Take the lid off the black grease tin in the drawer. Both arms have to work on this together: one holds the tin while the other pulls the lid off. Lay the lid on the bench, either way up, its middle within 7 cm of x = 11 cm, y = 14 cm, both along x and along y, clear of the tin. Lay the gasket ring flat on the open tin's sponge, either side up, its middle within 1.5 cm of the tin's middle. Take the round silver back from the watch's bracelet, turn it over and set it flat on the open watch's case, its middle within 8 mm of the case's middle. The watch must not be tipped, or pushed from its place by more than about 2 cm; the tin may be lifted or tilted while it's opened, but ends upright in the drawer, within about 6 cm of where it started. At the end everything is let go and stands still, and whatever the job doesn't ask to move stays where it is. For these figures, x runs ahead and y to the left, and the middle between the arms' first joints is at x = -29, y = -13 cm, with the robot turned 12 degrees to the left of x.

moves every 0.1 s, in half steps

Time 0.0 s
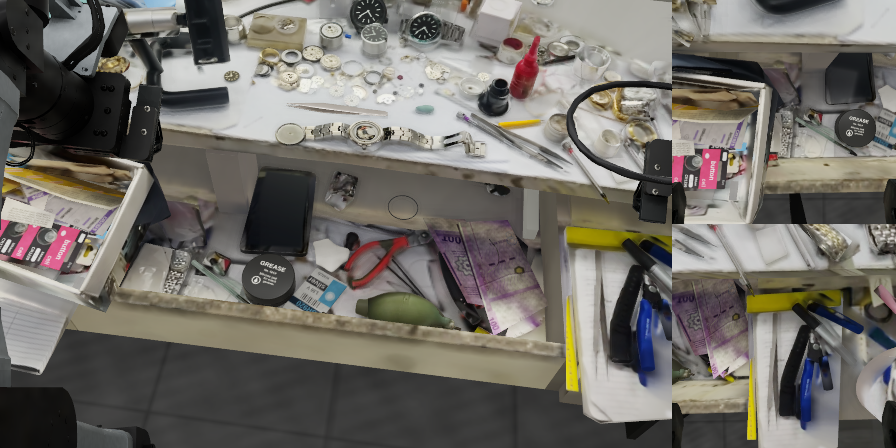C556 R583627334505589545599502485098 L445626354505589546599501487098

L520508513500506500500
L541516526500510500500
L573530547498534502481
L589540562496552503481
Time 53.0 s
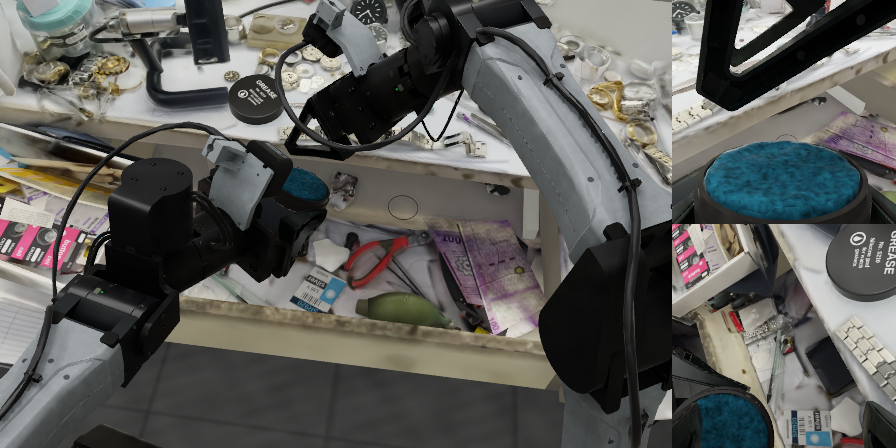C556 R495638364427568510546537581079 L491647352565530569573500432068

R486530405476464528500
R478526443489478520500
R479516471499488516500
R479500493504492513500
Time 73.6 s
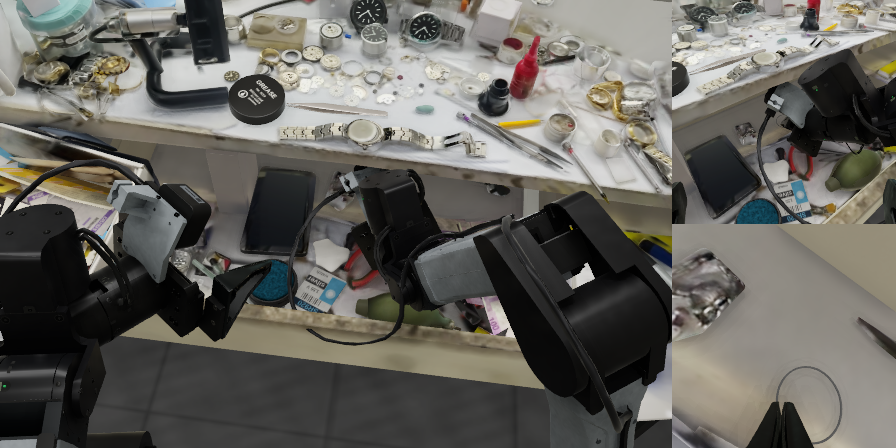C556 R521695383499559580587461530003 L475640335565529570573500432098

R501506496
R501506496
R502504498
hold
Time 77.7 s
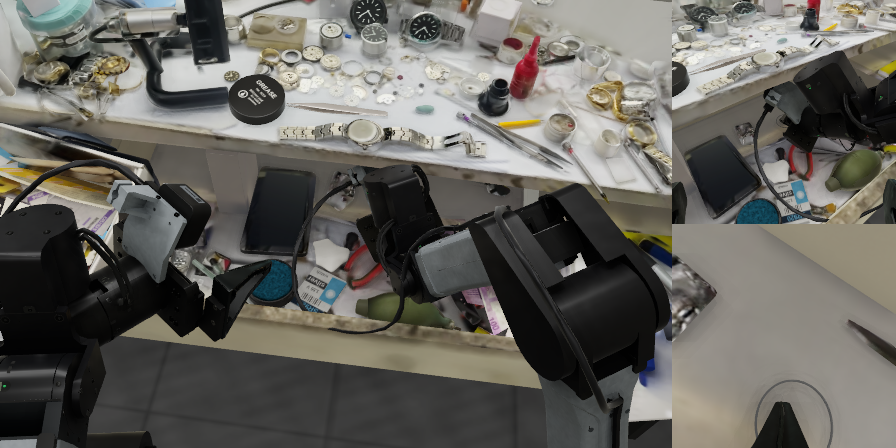C556 R524697387502558581589463525000 L475640335565529570573500432098

R483494509506502511500
R485492507506500509500
R487492506503498508500
R487492504503498506500
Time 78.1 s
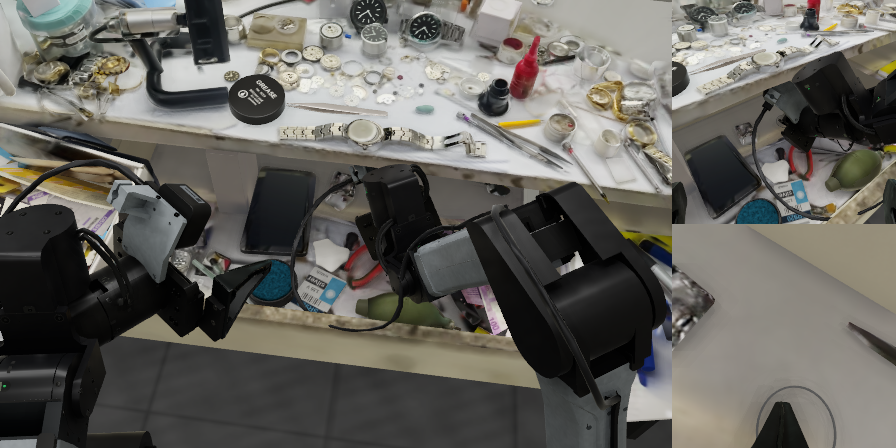C556 R523697387502558582591465523000 L475640335565529570573500432098

R486492502
R486492502
R488492502
R488492504
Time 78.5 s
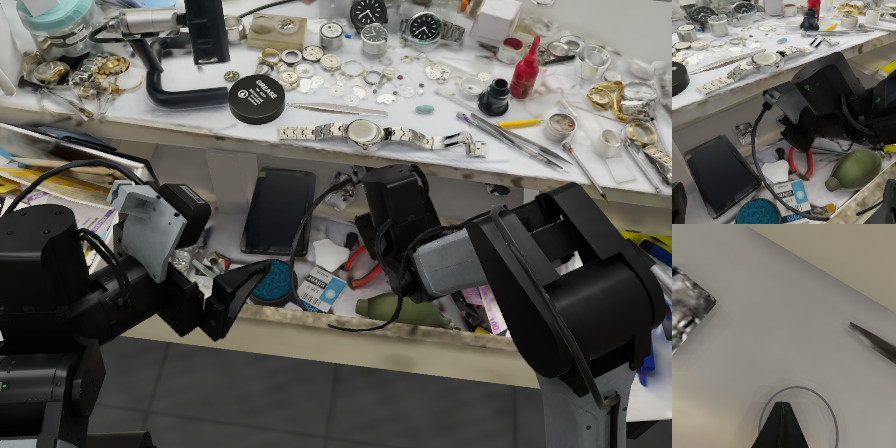C556 R523697387501558582591465523000 L475640335565529570573500432098

R490494504
R492494503
R494494503
R498494502
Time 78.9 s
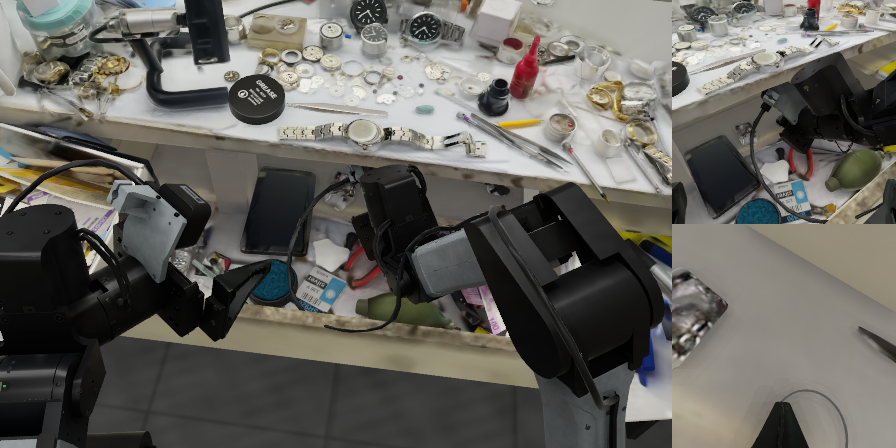C556 R522697387499557582591466524000 L475640335565529570573500432098

R501494504
R503494504
R503496504
R502496502
R504498501
R504498501
R504498501
R504498501
hold
R502498500501504504514
R500500500503508508512
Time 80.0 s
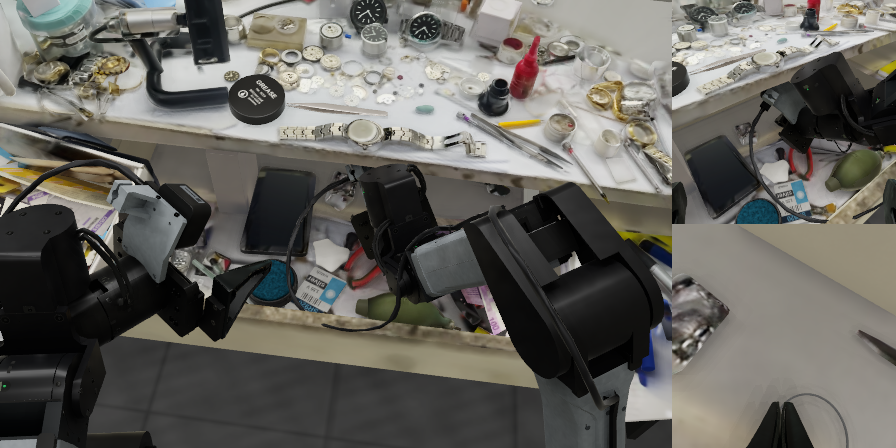C556 R521696388499557582591467524007 L475640335565529570573500432098

R500500500504512512509
R502502500504514513500
R500502500505516515500
R500502500507516517500
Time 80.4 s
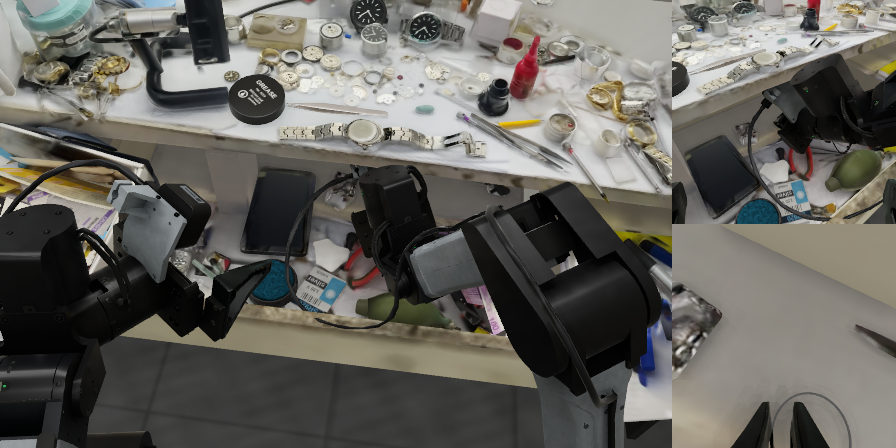C556 R522697388501556583594471518012 L475640335565529570573500432098

R500502500507516517500
R500504500508516521500
R500506500506518525500
R498506500507518527500
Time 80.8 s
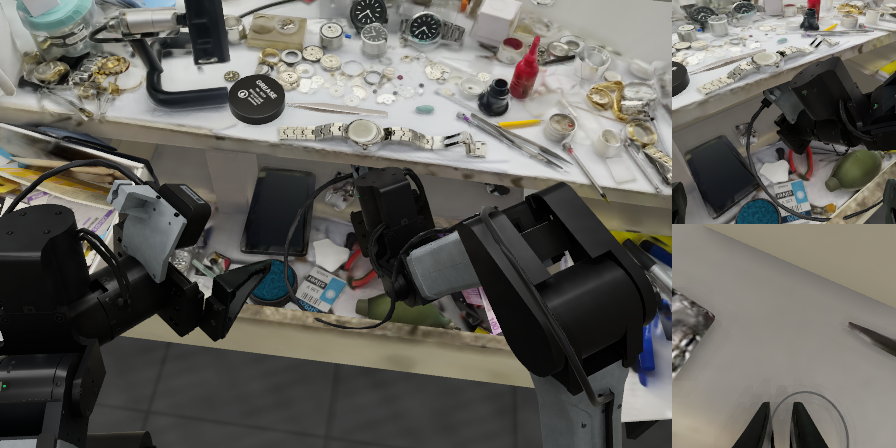C556 R522697388503555584595472515012 L475640335565529570573500432098

R498508500507518531500
R498510500508520535500
R496510501508520537500
R496512499509520539500
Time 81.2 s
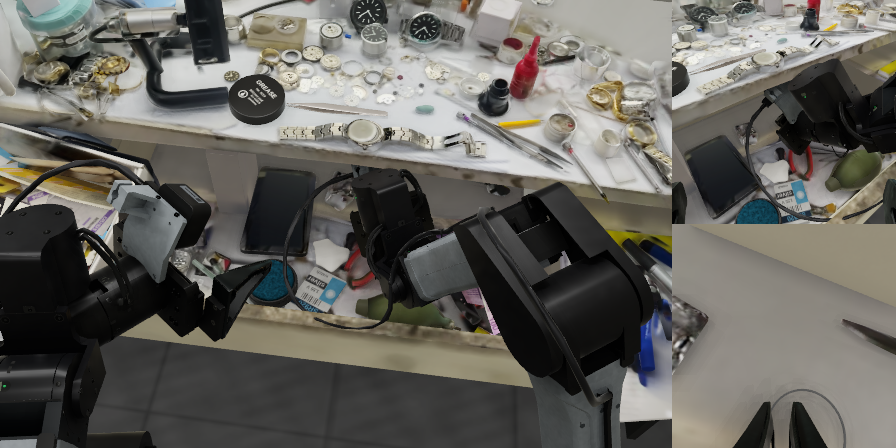C556 R523696388506554584595472511011 L475640335565529570573500432098

R494512499509518539500
R494512501509518539500
R494512499509516539500
R492512499509516539500
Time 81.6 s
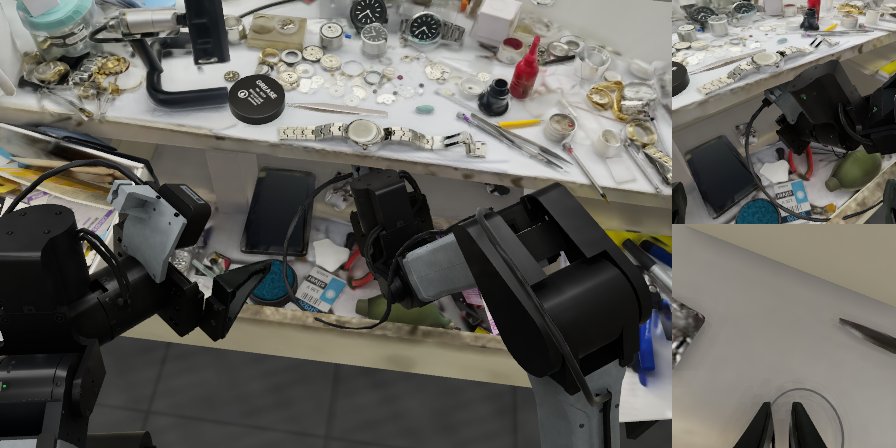C556 R523696388508553584595472509011 L475640335565529570573500432098

R492512499509514539500
R492512499509514539500
R492512499507514539500
R490512500507514539500
R490512500509514539500
R490512500509514539500
R490512500507514539500
R492512499507514539500
R490512500509514539500
R490510500506510534500
R492508499503508528500
R494506501501504520500
R492504499498498511500
R494502499495494505500
R494500499491490497500
R494500499491486495500
R494498499493484493500
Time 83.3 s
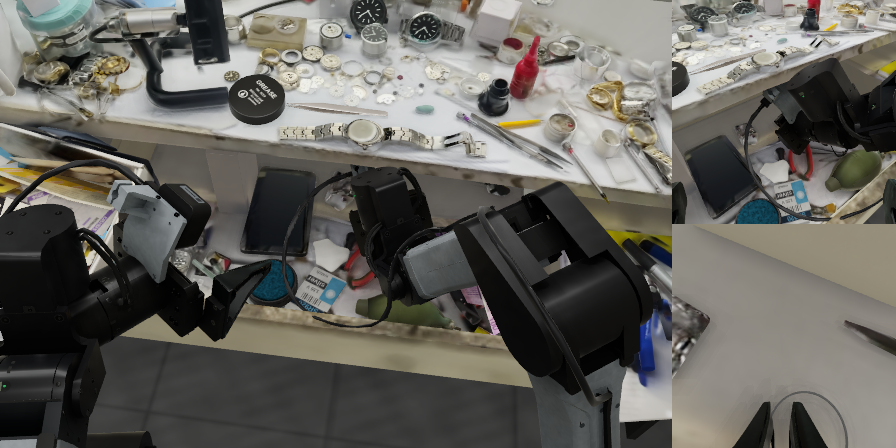C556 R522697388505555584595472512011 L475640335565529570573500432098

R493498497492482491500
R495498495492482491500
R495498495492482491500
R495498493495484493500
